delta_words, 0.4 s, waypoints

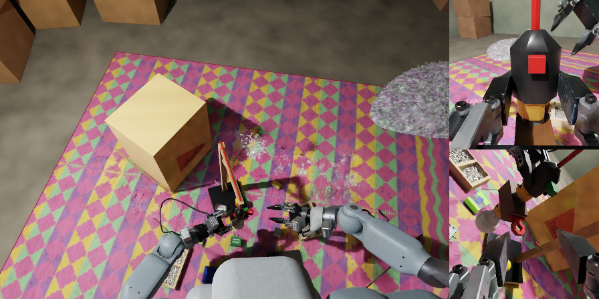R 153 1125 324, -89 41 20, -19 -73 66, 48. L 35 1138 327, 90 0 43, 43 -1 -90, 38. Camera 1476, -2 88 48, 100 2 0

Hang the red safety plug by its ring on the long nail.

R right 1 down 3 away 12 tipnear 17 tipright 3 close 1 L left 1 away 1 tipaway 0 close 38
